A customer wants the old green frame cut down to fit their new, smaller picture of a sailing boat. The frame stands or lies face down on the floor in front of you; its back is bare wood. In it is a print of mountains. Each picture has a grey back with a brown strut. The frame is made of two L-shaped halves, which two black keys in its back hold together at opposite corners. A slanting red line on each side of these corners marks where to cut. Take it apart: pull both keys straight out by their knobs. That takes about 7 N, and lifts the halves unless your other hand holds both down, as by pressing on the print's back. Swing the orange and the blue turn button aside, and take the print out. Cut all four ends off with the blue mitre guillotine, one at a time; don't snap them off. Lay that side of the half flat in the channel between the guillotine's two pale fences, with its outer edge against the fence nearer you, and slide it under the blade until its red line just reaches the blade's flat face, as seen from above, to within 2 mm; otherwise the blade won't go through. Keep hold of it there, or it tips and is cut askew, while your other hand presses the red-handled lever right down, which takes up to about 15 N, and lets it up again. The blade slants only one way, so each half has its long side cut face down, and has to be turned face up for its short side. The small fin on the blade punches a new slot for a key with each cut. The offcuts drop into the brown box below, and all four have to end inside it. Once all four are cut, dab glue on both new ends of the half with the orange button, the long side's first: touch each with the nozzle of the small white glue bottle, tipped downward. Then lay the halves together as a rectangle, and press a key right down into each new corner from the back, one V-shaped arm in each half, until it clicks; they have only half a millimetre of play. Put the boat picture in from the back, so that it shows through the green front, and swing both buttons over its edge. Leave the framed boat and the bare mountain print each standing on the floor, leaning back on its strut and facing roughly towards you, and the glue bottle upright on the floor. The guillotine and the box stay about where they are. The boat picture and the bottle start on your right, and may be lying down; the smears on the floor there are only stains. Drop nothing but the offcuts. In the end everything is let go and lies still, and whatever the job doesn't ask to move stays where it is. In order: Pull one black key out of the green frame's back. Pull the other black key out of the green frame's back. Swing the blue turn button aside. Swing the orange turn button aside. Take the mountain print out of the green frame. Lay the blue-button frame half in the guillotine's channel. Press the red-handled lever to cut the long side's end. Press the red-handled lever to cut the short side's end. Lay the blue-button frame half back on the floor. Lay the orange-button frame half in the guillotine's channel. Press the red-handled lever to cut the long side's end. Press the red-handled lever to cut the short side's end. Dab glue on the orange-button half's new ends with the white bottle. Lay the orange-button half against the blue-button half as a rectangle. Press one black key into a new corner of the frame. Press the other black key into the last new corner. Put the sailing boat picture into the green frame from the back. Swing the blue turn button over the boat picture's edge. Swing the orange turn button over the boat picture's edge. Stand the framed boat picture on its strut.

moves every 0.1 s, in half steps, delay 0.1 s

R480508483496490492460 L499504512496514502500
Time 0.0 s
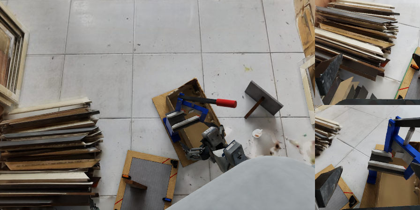C569 R527739323451560563579499562101e621663215 L437742273475559576594496534102e484663136

R457516467490480486460 L497508525489528505500
R442512461490476486460 L490506532490534507500
R442512464490478486478 L490504535490534507500
R444516461488478486490e504532557 L491510530488534506500
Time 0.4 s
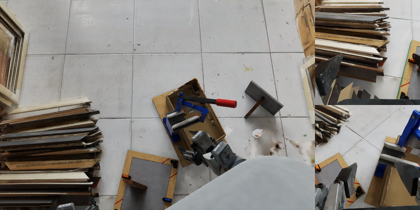C569 R519743316451570551569496572053e622667221 L438744278490565575599500512102e471666138

R443518462489478487500e499536560 L491508533491534506500
R448522463492480487500 L492510531490534507500
R447526460489480487500 L492510531488534506500
R451528458489480487500 L491508533488534506500
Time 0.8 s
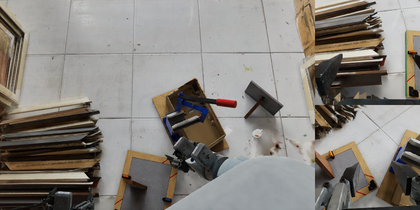C569 R509748307451579538557496582051e622672239 L438745284507571571599504487102e451668144

R453530462490480486500e542494787 L490510532490534507500e397498552
R462536456492476480500e499488771 L492510531490534507500e401494557
R465538453492476480500e455494713 L492512531488534506500
R460530457493476483500 L491510533488534506500
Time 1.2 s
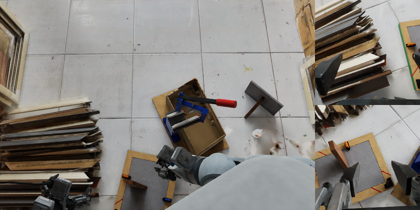C569 R501754299456586525547498588051e622673279 L437747290520576561592506462102e432668155

R458526456493476483500 L490510532488534506500
R458522458494476481500e397488643 L488510531488534506500
R458520456494474481500 L487510532490532507500
R461526465497474480500 L486510534491532506500
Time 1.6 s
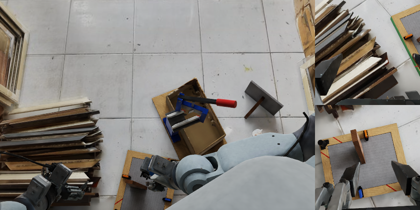C569 R493759289465593512532500595051e604671306 L437749296531582548580505440102e420668169

R466532471497476480500e376472596 L491510530489532505500
R480522491499484487500e414472566 L489508522494518505500
R493510507502494497500 L491506523494520505500
R502504504 L495512524489530505500
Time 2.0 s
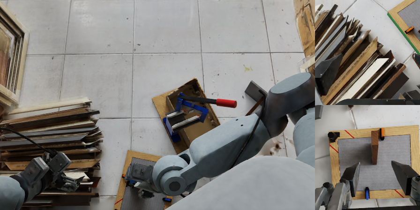C569 R488763285472596507521499598051e587667321 L437751300537586536567503425102e413668183

Re479478527 L489506534491530506500
Re471470534 L489508526492524504500
R499500504 L491508520493520503500
L494504513496510502500
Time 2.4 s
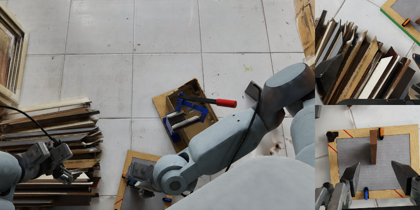C569 R488763285472596507521499598051e583663325 L436752306540588524551500414102e410669195

Re474478523 L493504510496508502500
Re466470530 L496506509493514503500
R498498503 L496504517495516504500
L493504517495514504500e485484546
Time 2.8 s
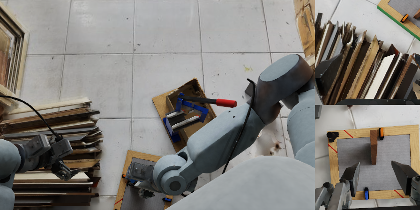C569 R488763285472596507521499598051e580660329 L435753308541590518543498410102e409668202

Re472476519 L495504511496510502500e483482534
Re473476520 L494502505
hold
hold
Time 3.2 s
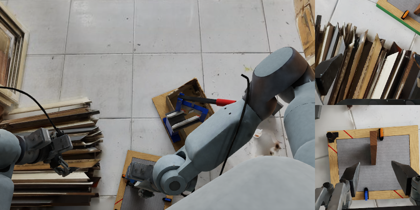C569 R488763285472596507521499598051e577657331 L435753309540590514539497408102e407667207

hold
hold
hold
R494516501500500500489
R489532502500500500489
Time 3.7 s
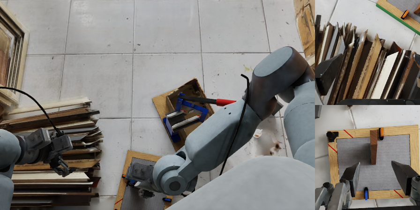C569 R487764285472596507521499598048e575657331 L435753309540590514539497408102e407667207

R488540504501500498493e464504502
R490542503e460500504
R488538506501500498490
R493534510501500498490
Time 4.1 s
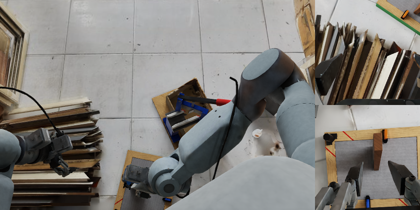C569 R485771285472596507521499598038e570659331 L435753309540590514539497408102e407667207

R494528505500500500493
R499518502
R500514500e480494503
R498514499e477494505
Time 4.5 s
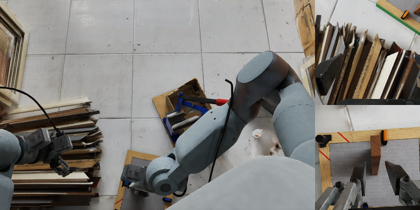C569 R484775285472596506521500598031e567659330 L435753309540590514539497408102e407667207

R498516503
R497516505
R496516502
R498514499
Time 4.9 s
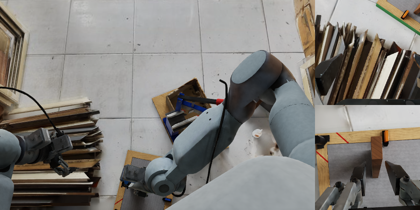C569 R482778286472596507521499598031e565659330 L435753309540590514539497408102e407667207

R501510498500500500469
R503504500500500500469e492498501
R503502500500500500480e492496501
R503502500501500498489
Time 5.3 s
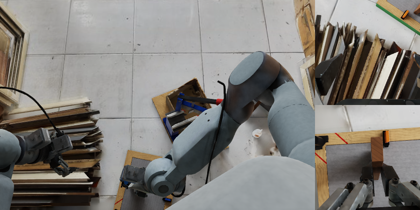C569 R482779286472596507521499598012e564659330 L435753309540590514539497408102e407667207

R501502498501500498489
R501502498500500500489
hold
hold
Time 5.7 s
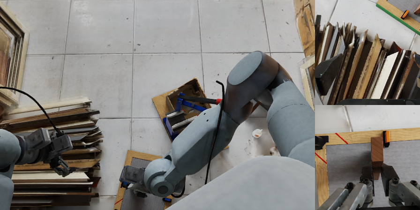C569 R482779286472596507521499598012e563659330 L435753309540590514539497408102e407667207

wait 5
R503492500
R503484500
R490480497500514500490
R476478500500530500490
R481486499499536502490
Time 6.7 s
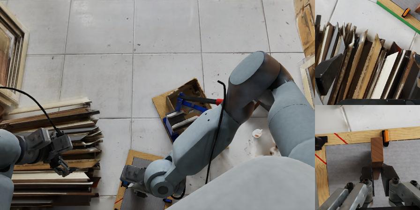C569 R482777286474596510532498595012e564661329 L435753309540590514539497408102e407667207

R490492500499538502490
R503494510499538502490
R508492513500536503490
R517492517500538503490
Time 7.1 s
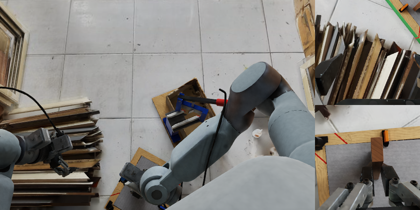C569 R484776288477596517556498583012e567666325 L435753309540590514539497408102e407667207

R520494517499538502490e536526477
R516494519499536502490e532524476
R514494522499538502490
R507492522499538502490
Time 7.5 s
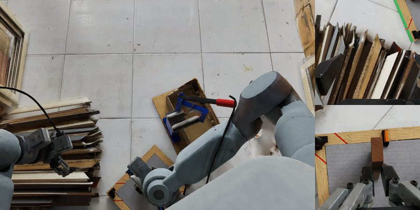C569 R489776292483596522576499565012e573670321 L435753309540590514539497408102e407667207

R503494524499538502490
R495494528500538503490
R490494527502538501490
R480496525499536502490
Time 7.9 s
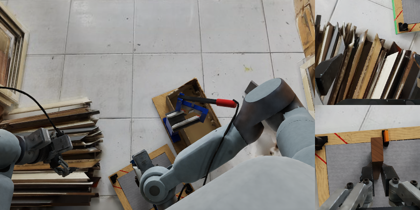C569 R490776297490596527591498541012e573673318 L435753309540590514539497408102e407667207

R475500524499534502490
R481498521502522501490
R482500514502516501490
R485502511499516502490
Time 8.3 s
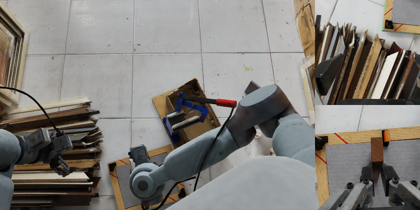C569 R488777300495596528597498525012e571676315 L435753309540590514539497408102e407667207

R484502513499516502490
R484502516500514503490
R484502513500514503490
R487498508500510500490e481496506
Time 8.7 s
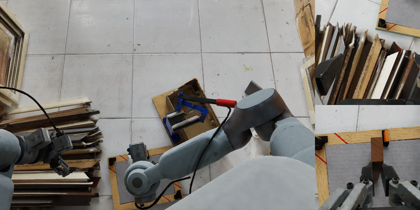C569 R486778302497596528599499514012e569677314 L435753309540590514539497408102e407667207

R489500505e482492512
R491502506
R494502505
R495502504
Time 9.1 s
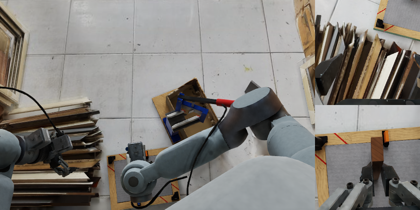C569 R485779303498596528599499512012e567677315 L435753309540590514539497408102e407667207

R495502504
R495502504
R495500504
R495500504
R495502504
R495502504
R495500504
R495500504
R495502504
R495502504
R495500504
R495500504 L518516503494498501460
R495502504 L534532507490496503460
R495502504 L544542507490496503460
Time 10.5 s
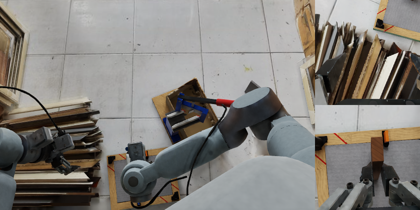C569 R485779303498596528599499512012e567677315 L438756310540591512540494409074e409668209

R495500504 L537544504494494505471
R497500505 L533546501497494508483e512512511
R495502504 L538548498498494506492e514514505
R495502504 L524530497
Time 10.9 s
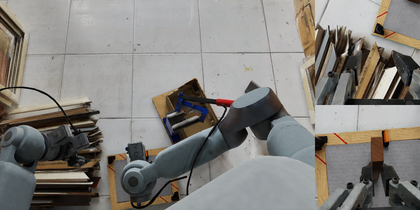C569 R485779303498596528599499512012e567677315 L445765311535593511545494411046e412672213

R495500504 L521526498499496504500
R495500504 L518528498501492508500
R495502504 L531528495500494507500
R497502505 L521516495
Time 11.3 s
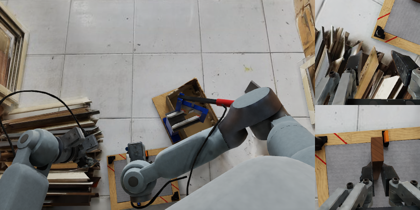C569 R485779303498596528599499512012e567677315 L449770311530594512549496413046e415674213

R495500504 L514512500500498503500
R495500504 L510516500499496504500
R495502504 L514518498
R497502505 L511514498498498503500
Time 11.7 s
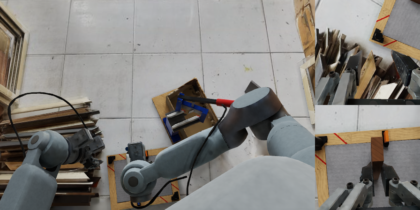C569 R485779303498596528599499512012e567677315 L452772311529595513550496414046e417676213

R495500504 L507516497499496504500e520516497
R495500504 L510516500499496504500e522520496
R497502505 L512514496
R495502504 L506506499
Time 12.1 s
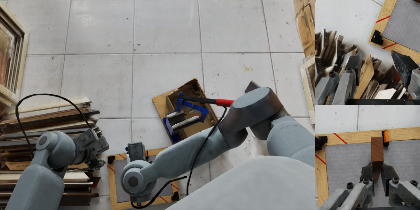C569 R485779303498596528599499512012e567677315 L454775311526596512552497415046e420678214

R495500504 L497504498
R497500505 L496502499
R497502505
R495502504
R495500504
R497500505
R495502504
R495502504
R495500504
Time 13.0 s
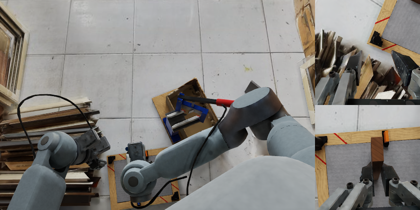C569 R485779303498596528599499512012e567677315 L453776311526596512552497415046e421679214

R495500504
R497502505
R497502505
R495502504 L508518503500498500485
R495502504 L513536506500498500485
R495502504 L519544504498498499489
R497502505 L514538500
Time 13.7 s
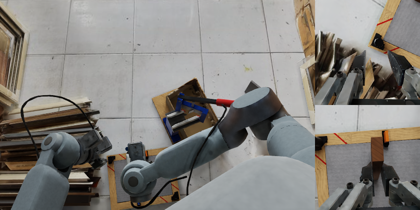C569 R485779303498596528599499512012e566677315 L455781313525596513554497416032e423681215

R497502505 L513530499
R495502504e490488515 L508518499e520514499
R495502504e487486515 L507514500e520514499
R497502505 L510514503
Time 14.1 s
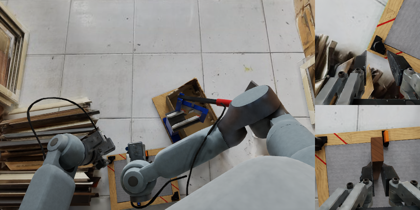C569 R485779303498596528599499512012e566676316 L456785313525596513554497416031e426683216

R497502505 L509516501
R495502504 L506514502
R495502504 L506514502
R497502505e489488512 L508514503
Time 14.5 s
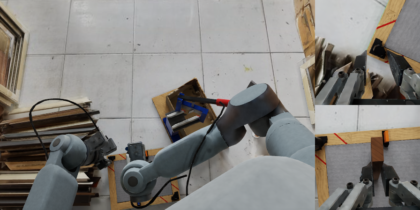C569 R485779303498596528599499512012e565675317 L457788313525596513554497416031e429684217

R497502505e488486514 L509510501e517510500
R497502505 L506506499500500500470e512508496
R495502504 L507500497501500498470
R496502502 L502498501500500500480
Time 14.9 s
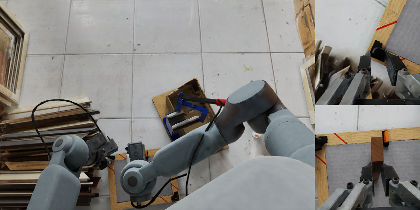C569 R485779303498596528599499512012e564674318 L458790313525596513554497416017e430685217

R498502503 L500498503500500500484
R498502503 L500498503500500500484
R498502503 L500498503500500500484
R498502503
R498502503
R498502503
R498502503
R498502503
R498502503
R498502503
R498502503
R498502503
R498502503
R498502503
R498502503
R498502503
R498502503 L502494501
R498502503 L502488501
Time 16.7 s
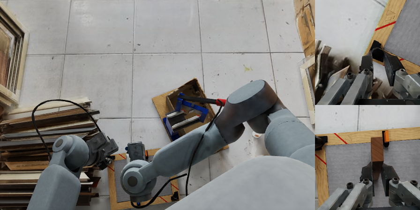C569 R485779303498596528599499512012e564674318 L458789313525596513554497416017e430685216

R498502503 L502470501
R498502503 L502456501
L503460510
L505472518e508504506
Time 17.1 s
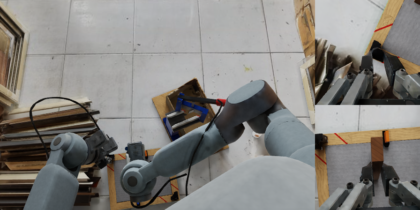C569 R485779303497596528599499512012e564674318 L458783314525596513554497416017e429685217

L505490531e520508524
L510502541
L503512541
L497516535
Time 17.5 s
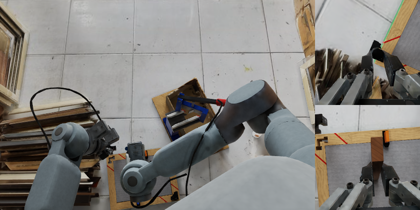C569 R485779303497596528599499512012e564674318 L459781323525596514554498416017e432685222

L498516516
L497520508
L500524507
L501524508
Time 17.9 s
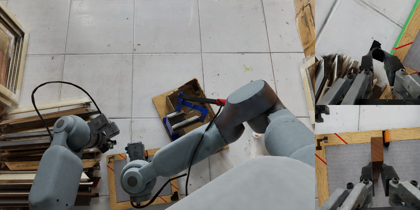C569 R485779303497596528599499512012e564674318 L459784327525596514554498416017e434685228

L499520504
L498514499
L498514496
L499518494
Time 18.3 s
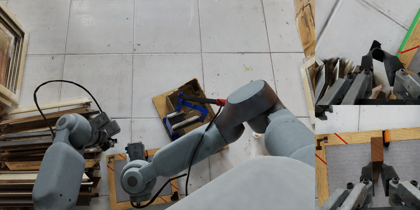C569 R485779303497596528599499512012e564674318 L459786328525596513554497416017e436685230

L499520494
L500520493
L500514493
L500510493
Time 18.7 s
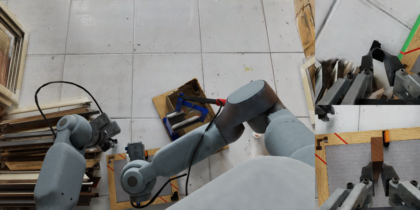C569 R485779303497596528599499512012e564674318 L459789328525596513554497416017e436685231

L502506494
L502506494
L502504494
L502504494
L502504494
L502504494
L502504494
L502504494
L502504494
L501504496
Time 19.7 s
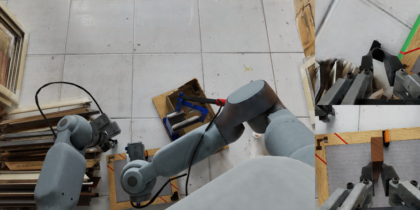C569 R485779303497596528599499512012e564674318 L459789328525596513554497416017e437685231

hold
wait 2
R500502503500500500533
R500502503500500500533
R500502503500500500527
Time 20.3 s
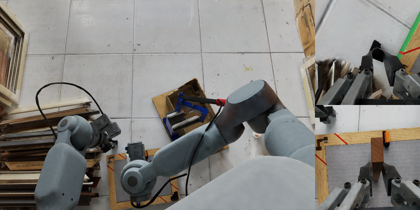C569 R485779303497596528599499512035e564674318 L459790328525596513554497416017e437685231

R498500499500498500509
hold
hold
hold
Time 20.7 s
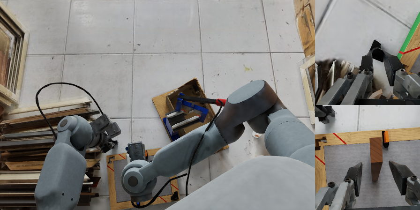C569 R485779303497596528599499513043e564673319 L459790328525596513554497416017e437685231

hold
R498474499
R499448494
R495436494
R492434494
R503452490497486500500
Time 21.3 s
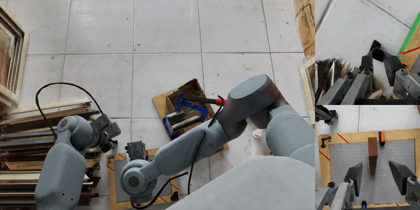C569 R486769301498596528599498513043e565670322 L459790328525596513554497416017e437685231

R513470482497472498500
R527490475496466495500e505462531
R528498471496464495500e502462531
R531502478496462495500 L500500500500500500519
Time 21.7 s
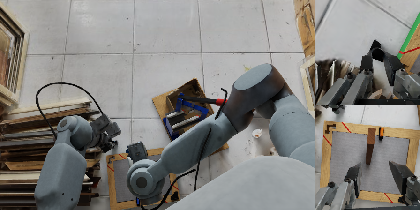C569 R490766297495597524594496535043e567665326 L459790328525596513554497416017e437685231

R532504476496464495500 L500500500500500500519
R531506478496464495500 L500474500500500500517
R529506476495464494500 L500448500500500500506
R530506482497466493500 L511442481497506493467
